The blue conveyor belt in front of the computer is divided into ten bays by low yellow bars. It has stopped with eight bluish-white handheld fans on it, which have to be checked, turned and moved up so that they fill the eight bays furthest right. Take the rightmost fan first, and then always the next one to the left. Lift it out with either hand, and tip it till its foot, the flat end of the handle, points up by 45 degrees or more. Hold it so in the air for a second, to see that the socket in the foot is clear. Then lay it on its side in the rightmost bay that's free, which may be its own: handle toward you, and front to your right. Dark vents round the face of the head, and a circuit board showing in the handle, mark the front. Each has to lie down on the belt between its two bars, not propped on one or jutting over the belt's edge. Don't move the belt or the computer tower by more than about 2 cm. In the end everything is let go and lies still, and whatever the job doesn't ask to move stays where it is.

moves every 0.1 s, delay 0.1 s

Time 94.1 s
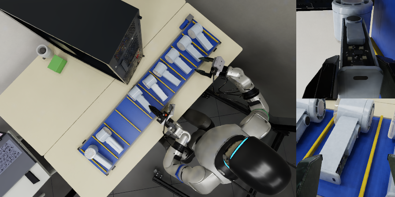C587 R563696306411531534537502593056e629681251 L504700255426509566507600494029e529691187

L503500500
hold
hold
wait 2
L499504499
L499508499
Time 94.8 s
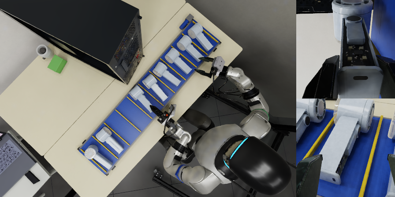C587 R563696306411531534537502593056e629681251 L505700255427509567507600494029e530691187

L498511500
L498513500
L500510501500500499515
L499507501500500499515
L504505497499503499511
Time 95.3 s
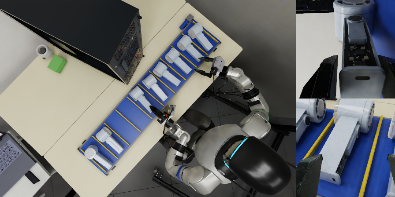C587 R563696306411531534537502593056e629681251 L505703255427507568505600495037e532692184

L509506492498506498500e503500482
L518504485499513498500e500496468
L523503481499517498500
L522503484499516497500
L522501490500514497500
